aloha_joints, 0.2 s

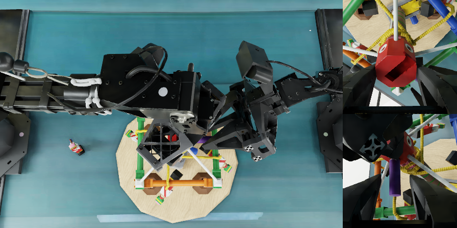R joints -4 -19 40 65 23 -38, -47 -57 244, -29 82 -50, 86 -1 -51, 33. L joints -6 26 -40 0 104 -143, -52 -7 258, 0 0 -100, 71 -70 0, 42. Camera -160 12 775, 28 -1 -96, 0 -100 1
[-0.108, 0.452, -0.696, 0.000, 1.810, -2.490, 0.60, -0.064, -0.338, 0.692, 1.127, 0.404, -0.666, 0.47]

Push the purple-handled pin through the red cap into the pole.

[-0.108, 0.452, -0.696, 0.000, 1.810, -2.490, 0.49, -0.090, -0.430, 0.728, 1.038, 0.455, -0.584, 0.49]
